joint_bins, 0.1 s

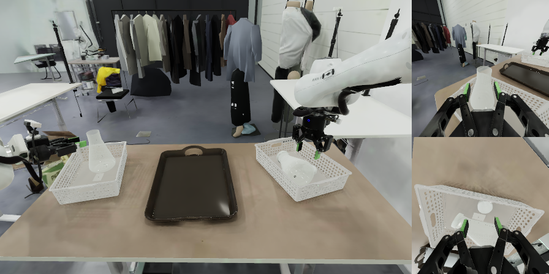R joints -23 21 28 -104 -10 121 62, 625 -390 80, -2 0 -100, -80 -60 1, 66. L joints 2 14 26 -129 -107 105 139, 632 479 147, 75 -65 -13, -64 -76 9, 60. Camera -107 -40 553, 88 4 -47, 3 -100 -4

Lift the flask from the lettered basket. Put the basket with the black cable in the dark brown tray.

129 131 131 136 126 121 116 206 124 120 128 125 130 147 118 113
